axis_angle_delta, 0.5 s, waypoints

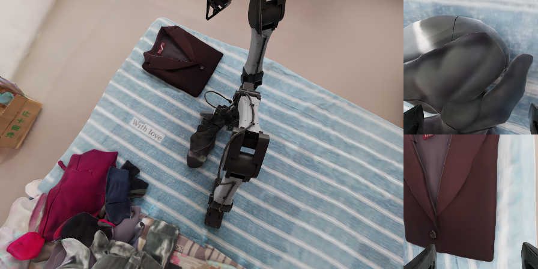R 258 -502 367, 41 31 -86, -22 -88 -42, 69. L 83 -65 239, 37 20 -91, -92 19 -34, 84. Camera 99 181 1073, 6 -20 -98, -96 -29 0

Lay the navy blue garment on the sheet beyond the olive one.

right rotation: 0.95 0.10 -0.31 0.1; gripper: 7.0
left position: 0.1 0.4 3.4; rotation: 0.54 -0.77 -0.33 0.3; gripper: 8.5
